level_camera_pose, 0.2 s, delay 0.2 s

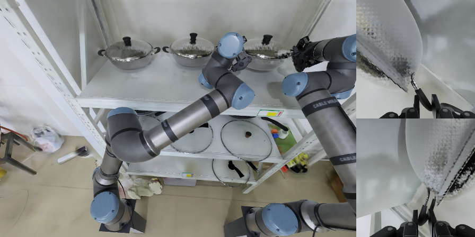R 570 314 700, 14 45 88, -49 -74 46, 17. L 268 314 740, 33 40 85, -75 66 -2, 19. Camera 1239, 0 75 66, 100 0 0
R643579425514545588451426546017 L567578435533540585425566498019

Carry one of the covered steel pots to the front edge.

R646576418513545589450426545000 L570576427533540585425566498000
